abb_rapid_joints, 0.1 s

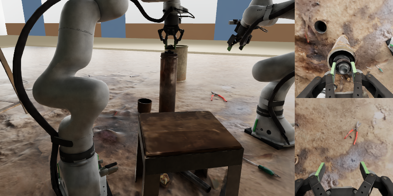R joints -2 -64 -7 -161 -4 126 -5, 349 -528 397, 49 0 -87, 2 -100 1, 91. L joints -41 19 -23 -72 8 90 -25, 343 -76 433, 2 -1 -100, -58 -82 0, 42. Camera -739 523 555, 87 -37 -32, -39 -92 0
T_ROB_R: MoveAbsJ [-2.4,-64.0,-7.2,-160.9,-3.9,126.4,-5.2], vmax, fine, tool0;
T_ROB_R: g_MoveTo 90.8;
T_ROB_L: MoveAbsJ [-40.8,18.6,-22.8,-72.1,7.9,90.2,-25.2], vmax, fine, tool0;
T_ROB_L: g_MoveTo 42.0;

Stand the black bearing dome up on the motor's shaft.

T_ROB_L: MoveAbsJ [-40.3,16.6,-22.6,-75.3,7.7,91.4,-25.3], vmax, fine, tool0;
T_ROB_L: g_MoveTo 1.7;
